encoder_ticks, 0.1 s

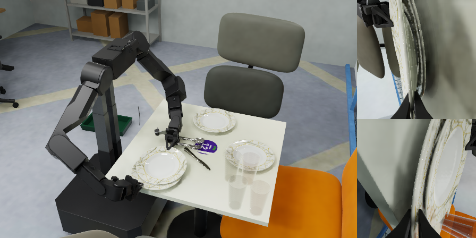R joints 8 57 16 -70 57 -24 -68, 296 -392 23, 26 85 -46, 13 44 89, 7. L joints 33 -19 -75 89 -62 -10 20, 330 -123 48, 8 -94 -33, 2 34 -94, 3. Camera 880 -1459 1221, -29 77 -56, 94 35 0
2134,2697,2233,1252,2699,1773,1279,7,2423,1829,1200,3059,1343,1939,2281,3

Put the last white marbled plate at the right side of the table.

2128,2695,2236,1261,2704,1772,1278,0,2427,1813,1216,3077,1358,1947,2293,0
